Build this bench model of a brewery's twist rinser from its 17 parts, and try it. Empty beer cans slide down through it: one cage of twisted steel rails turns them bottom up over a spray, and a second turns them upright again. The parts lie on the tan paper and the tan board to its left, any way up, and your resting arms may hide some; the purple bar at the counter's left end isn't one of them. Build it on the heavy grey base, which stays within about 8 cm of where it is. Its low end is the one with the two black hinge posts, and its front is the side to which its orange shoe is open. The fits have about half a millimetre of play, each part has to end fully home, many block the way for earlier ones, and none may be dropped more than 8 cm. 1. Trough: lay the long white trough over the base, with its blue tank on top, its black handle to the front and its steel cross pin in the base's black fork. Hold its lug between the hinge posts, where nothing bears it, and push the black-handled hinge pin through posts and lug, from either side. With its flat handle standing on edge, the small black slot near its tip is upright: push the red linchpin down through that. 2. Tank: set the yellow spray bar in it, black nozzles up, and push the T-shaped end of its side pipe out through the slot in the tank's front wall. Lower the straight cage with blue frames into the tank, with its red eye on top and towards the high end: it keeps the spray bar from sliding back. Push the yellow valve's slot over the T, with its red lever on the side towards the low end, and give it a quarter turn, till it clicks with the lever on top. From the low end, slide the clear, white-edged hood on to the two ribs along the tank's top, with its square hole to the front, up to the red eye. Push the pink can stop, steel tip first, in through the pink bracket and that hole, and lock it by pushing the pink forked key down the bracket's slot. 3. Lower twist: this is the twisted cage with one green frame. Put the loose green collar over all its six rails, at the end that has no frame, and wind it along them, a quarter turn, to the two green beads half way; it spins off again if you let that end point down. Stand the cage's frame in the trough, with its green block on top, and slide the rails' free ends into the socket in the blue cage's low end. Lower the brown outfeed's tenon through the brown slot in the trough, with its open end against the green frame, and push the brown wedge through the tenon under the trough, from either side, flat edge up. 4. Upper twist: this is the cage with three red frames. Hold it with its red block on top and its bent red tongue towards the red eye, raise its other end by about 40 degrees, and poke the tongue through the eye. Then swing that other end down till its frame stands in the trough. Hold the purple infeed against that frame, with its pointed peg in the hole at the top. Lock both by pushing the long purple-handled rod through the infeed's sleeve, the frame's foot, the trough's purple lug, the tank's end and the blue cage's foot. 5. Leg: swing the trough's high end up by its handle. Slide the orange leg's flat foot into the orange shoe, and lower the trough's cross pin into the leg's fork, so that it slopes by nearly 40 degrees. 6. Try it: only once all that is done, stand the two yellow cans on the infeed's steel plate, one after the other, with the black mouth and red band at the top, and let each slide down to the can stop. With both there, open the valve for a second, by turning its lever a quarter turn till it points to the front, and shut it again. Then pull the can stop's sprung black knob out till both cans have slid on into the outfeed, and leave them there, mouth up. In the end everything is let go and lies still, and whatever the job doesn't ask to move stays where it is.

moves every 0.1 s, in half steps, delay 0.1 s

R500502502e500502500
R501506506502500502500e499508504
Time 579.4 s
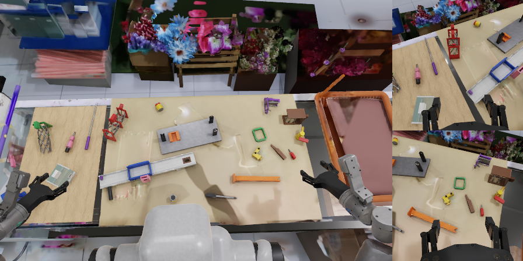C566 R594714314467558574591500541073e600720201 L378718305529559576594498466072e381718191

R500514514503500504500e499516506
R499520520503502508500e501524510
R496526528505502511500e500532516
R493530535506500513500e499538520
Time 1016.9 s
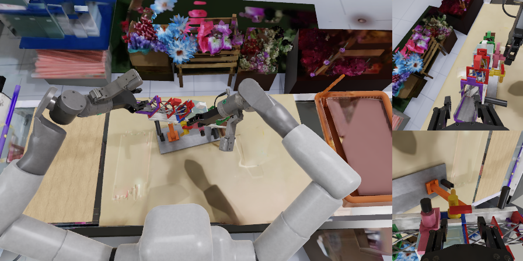C566 R495718354433574499428434478048e581659289 L453682364553566552551524418038e378663266

hold
hold
hold
hold
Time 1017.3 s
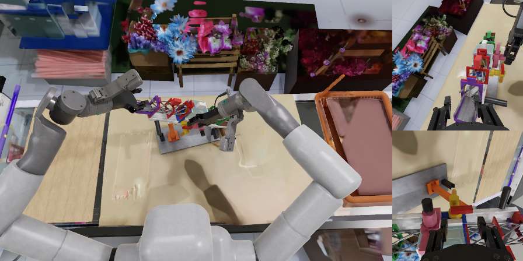C566 R495718354433574499428434478048e583661289 L453682364553566552551524418038e378663266

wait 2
R515508496504500497500e519512494
R545522492515500490500e553532479
R551520492517502490500e560536473
R523506493508500497500e532520484
R502498496
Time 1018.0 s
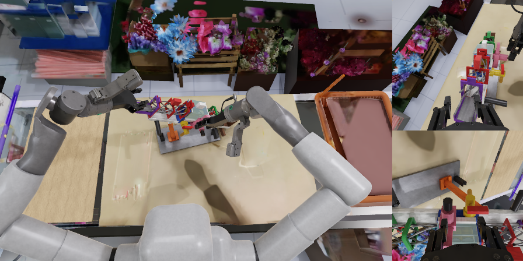C566 R503721353437578507424441473048e591665286 L453682364553566552551524418038e378663266

hold
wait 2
R507514495500504502500e517514494
R522540487497512508500e545544481
R528548483495514509500e551552478
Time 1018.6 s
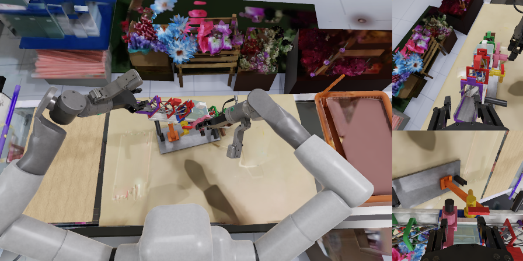C566 R504723353436577508424440475048e593667285 L453682364553566552551524418038e378663266

R516528488497506506500e526530487
R501506494
hold
hold
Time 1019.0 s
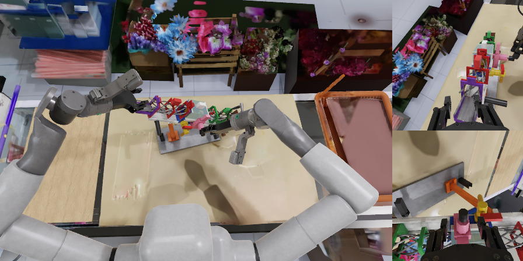C566 R507728351434575510425437479048e599673283 L453682364553566552551524418038e378663266

hold
R498502502498504500484
R494506501498506500484
R494508499498506498490
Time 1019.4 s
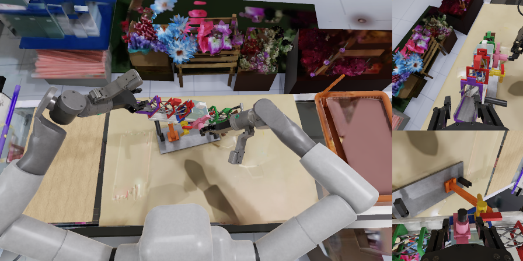C566 R506728351434574511425437480038e599673283 L453682364553566552551524418038e378663266

R496508498
R496506499
R496506499
R496508499
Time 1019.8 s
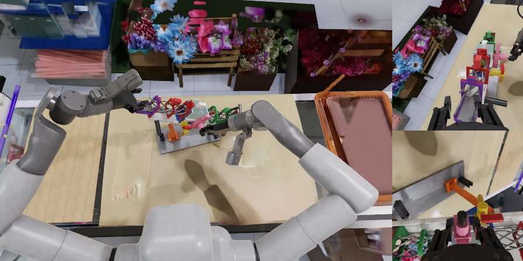C566 R505729351435575512424437482033e598672283 L453682364553566552551524418038e378663266

R496508499
R496508499
R496508499
R496506499
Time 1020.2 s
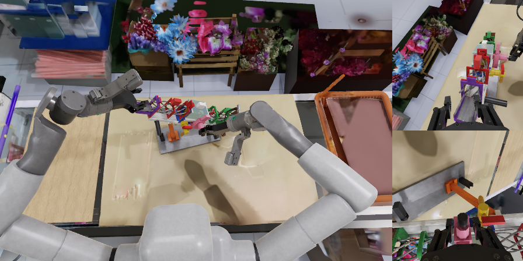C566 R504730351435575512424437482033e598672283 L453682364553566552551524418038e378663266

R494506499
R494506501
R496506499
R496506501
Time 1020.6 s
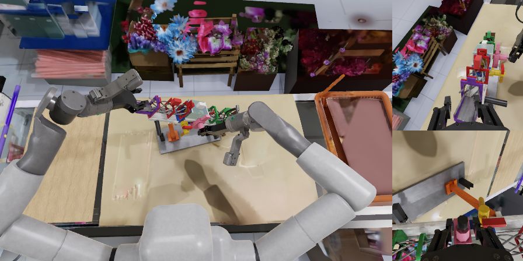C566 R504731351435575512424437482033e598672284 L453682364553566552551524418038e378663266

R496504501
R498504500
hold
hold
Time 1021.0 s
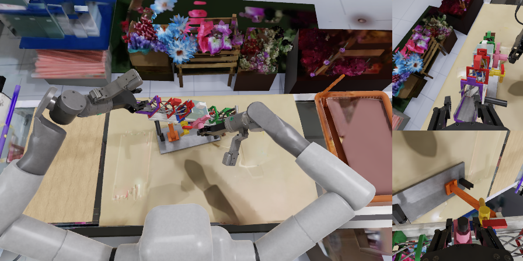C566 R503732351435575511424437482033e597672285 L453682364553566552551524418038e378663266

hold
R500500500500502500468
R500500500500502500468
R500500500500500500481
R500500500500500500485
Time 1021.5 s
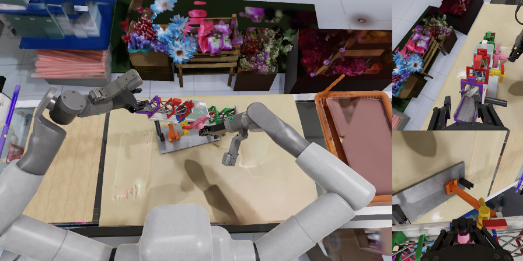C566 R503732351435575512424437483016e597673284 L453682364553566552551524418038e378663266

R500500500500500500485
R500500500500500500485
R502500496
R503500492
R503500490
R503500490
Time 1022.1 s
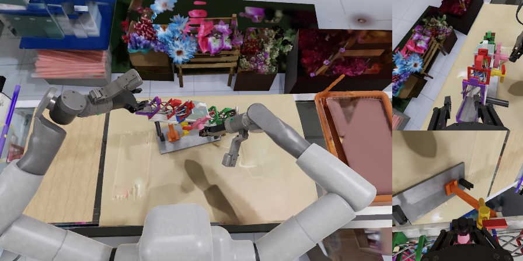C566 R503732350435575512424437483016e598673284 L453682364553566552551524418038e378663266

R503500492
R503500494
R501500494
R503500492
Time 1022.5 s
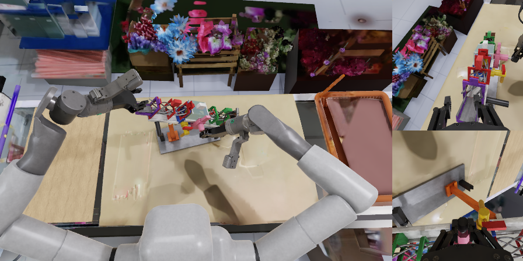C566 R503732349435575512424437483016e599673283 L453682364553566552551524418038e378663266

R503498492
R503498492
R503500494
R501500496
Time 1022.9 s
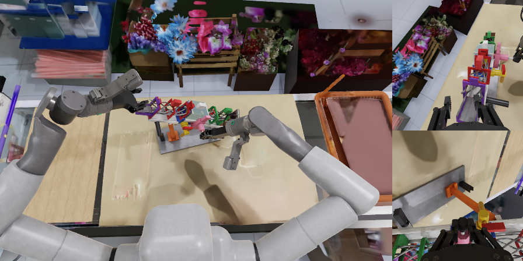C566 R504732348435575512424437483016e600673282 L453682364553566552551524418038e378663266

R501500494
R503500492
R503500492
R503500492
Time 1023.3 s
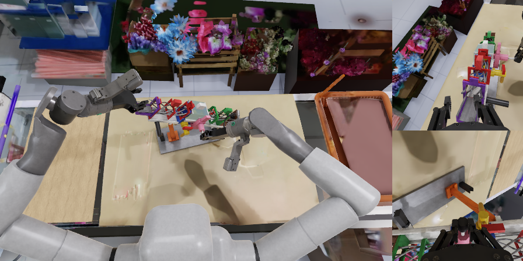C566 R504732347435575512424437483016e600673281 L453682364553566552551524418038e378663266

R503500494
hold
hold
hold
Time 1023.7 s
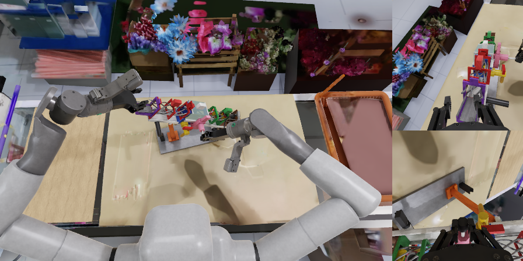C566 R504732346435575512424437483016e601673281 L453682364553566552551524418038e378663266

hold
hold
hold
hold
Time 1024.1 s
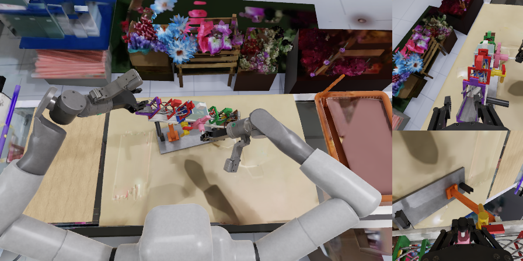C566 R504732346435575512424437483016e601673281 L453682364553566552551524418038e378663266

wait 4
R498500504
R497500508
R497500508
R497500508
R497500508
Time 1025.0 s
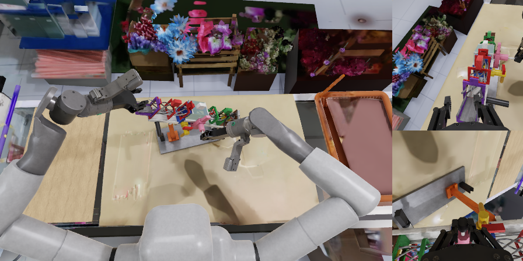C566 R504732347435575512424437483016e600673281 L453682364553566552551524418038e378663266

R497500508
R497500508
R497500508
R497500508
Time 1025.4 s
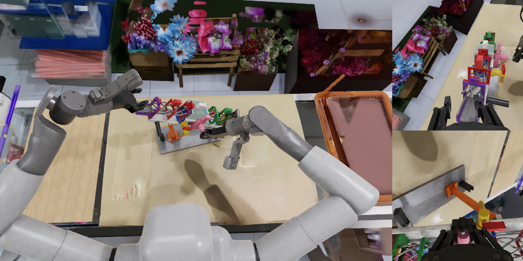C566 R504732348435575512424437483016e599673282 L453682364553566552551524418038e378663266

R497500508
R497500508
R497500508
R497500506
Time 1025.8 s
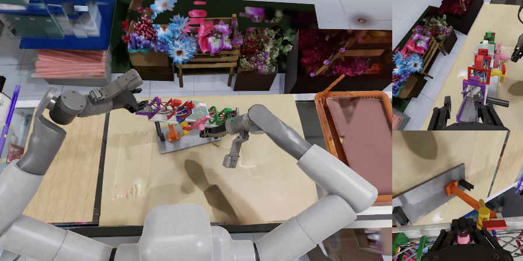C566 R503732350435575512424437483016e598673283 L453682364553566552551524418038e378663266

R497500506
R498500504
hold
hold
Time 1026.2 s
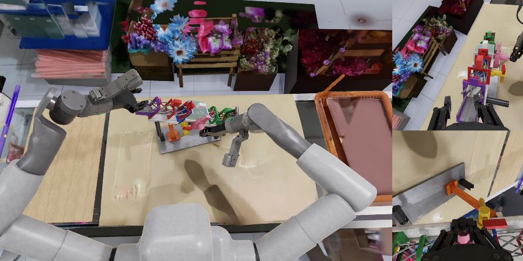C566 R503732350435575512424437483016e598673284 L453682364553566552551524418038e378663266

hold
R498500500500500500520
R498500500500500500520
R498500500500500500516
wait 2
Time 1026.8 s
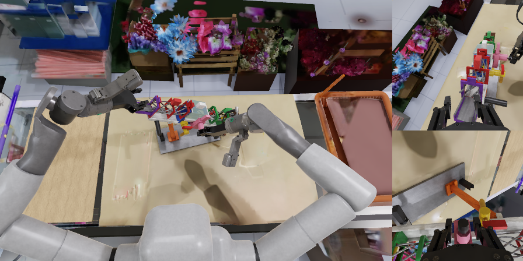C566 R503732350435575512424437483034e598672283 L453682364553566552551524418038e378663266

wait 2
R527466493
R556434489
R569416495
R569418495
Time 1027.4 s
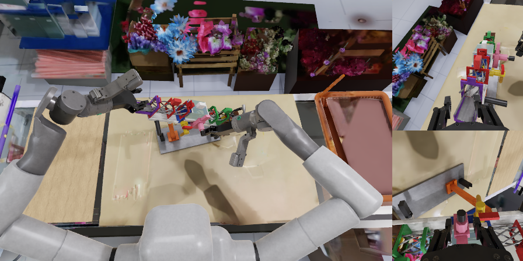C566 R510724348435575511424437483034e600672279 L453682364553566552551524418038e378663266

R542450499
R516482504
R504500501
hold
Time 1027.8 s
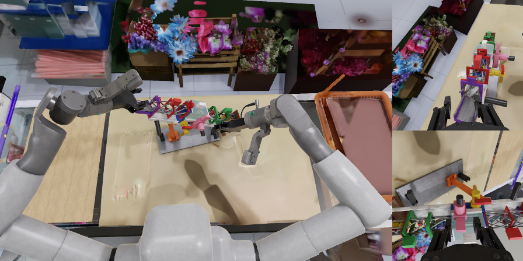C566 R517716348435575512424437483034e602670275 L453682364553566552551524418038e378663266

hold
hold
hold
hold
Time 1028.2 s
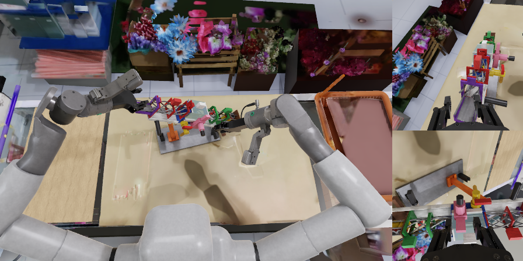C566 R517716348435575512424437483034e602670275 L453682364553566552551524418038e378663266

hold
hold
hold
hold
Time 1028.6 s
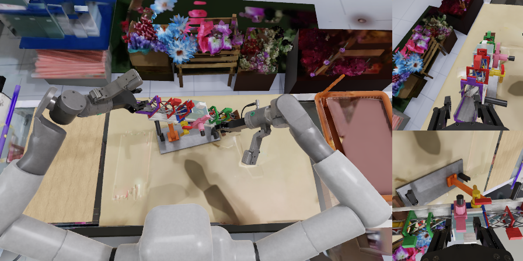C566 R517716348435575512424437483034e603670274 L453682364553566552551524418038e378663266

hold
hold
hold
